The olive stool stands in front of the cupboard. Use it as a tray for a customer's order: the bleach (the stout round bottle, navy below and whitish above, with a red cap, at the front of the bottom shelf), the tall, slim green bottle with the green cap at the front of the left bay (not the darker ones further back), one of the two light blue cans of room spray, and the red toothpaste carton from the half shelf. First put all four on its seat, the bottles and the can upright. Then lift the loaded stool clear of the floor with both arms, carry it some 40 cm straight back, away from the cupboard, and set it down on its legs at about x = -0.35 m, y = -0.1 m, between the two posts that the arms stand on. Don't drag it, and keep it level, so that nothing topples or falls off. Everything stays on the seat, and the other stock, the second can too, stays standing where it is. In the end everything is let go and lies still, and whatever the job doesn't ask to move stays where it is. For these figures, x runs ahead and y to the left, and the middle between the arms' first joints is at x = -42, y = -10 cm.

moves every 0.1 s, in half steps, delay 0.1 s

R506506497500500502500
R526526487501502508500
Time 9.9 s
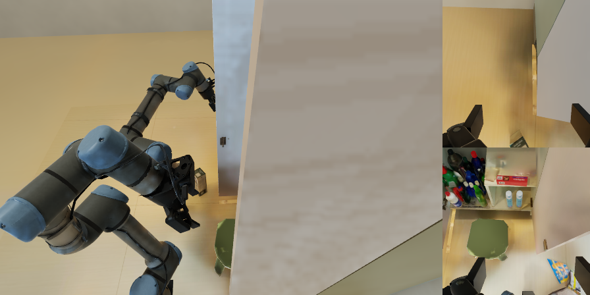C548 R488645320549587504511498401087 L498721519549587503512497401087

R555558476500506516500
R584594469499510524500
R607630475497512530500
R620666489492512535500
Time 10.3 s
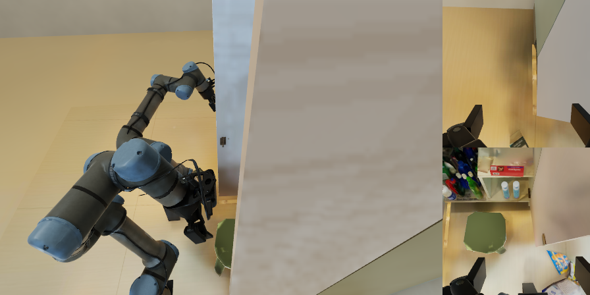C548 R498657316540592502507499400087 L498721519549587503512497401087

R623700513486512537500
R613730538476512534500
R594752564469512529500
R564766583461510522500
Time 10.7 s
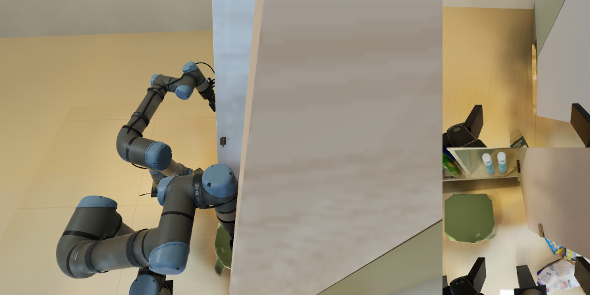C548 R519694319519598489500489401087 L498721519549587503512497401087

R530768594458508516500
R494760594457504508500
R467742585458502500500
R446716571458498494500
